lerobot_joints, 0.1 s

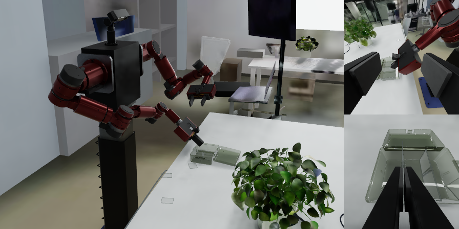R joints 145 -123 -11 36 12 -68 -86, 483 20 68, 76 2 -65, 3 -100 1, 1. L joints -115 -76 117 -106 -80 73 57, 421 151 240, 0 -93 -36, -99 6 -15, 58. Camera 946 -1676 866, -32 88 -34, 94 34 0
{"right_j1.pos": 144.5, "right_j2.pos": -123.2, "right_j3.pos": -11.2, "right_j4.pos": 36.2, "right_j5.pos": 11.5, "right_j6.pos": -67.8, "right_j7.pos": -85.8, "right_grip.pos": 2, "left_j1.pos": -115.1, "left_j2.pos": -75.6, "left_j3.pos": 117.4, "left_j4.pos": -105.5, "left_j5.pos": -80.3, "left_j6.pos": 73.2, "left_j7.pos": 57.2, "left_grip.pos": 74}

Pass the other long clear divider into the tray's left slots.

{"right_j1.pos": 143.9, "right_j2.pos": -123.5, "right_j3.pos": -12.2, "right_j4.pos": 34.7, "right_j5.pos": 11.6, "right_j6.pos": -66.4, "right_j7.pos": -85.4, "right_grip.pos": 0, "left_j1.pos": -115.1, "left_j2.pos": -75.6, "left_j3.pos": 117.4, "left_j4.pos": -105.5, "left_j5.pos": -80.3, "left_j6.pos": 73.2, "left_j7.pos": 57.2, "left_grip.pos": 74}
